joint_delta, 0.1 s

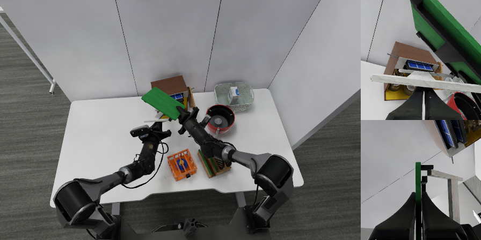R joints 42 100 -54 17 -41 109, 405 -5 272, 86 51 -3, -30 46 -83, 6. L joints -44 87 -41 -51 -43 9, 361 83 249, 95 -26 -19, -15 -88 46, 0. Camera -97 25 1035, 51 -4 -86, -6 -100 0

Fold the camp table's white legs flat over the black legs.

R498499500497505498494 L543476423456580599501
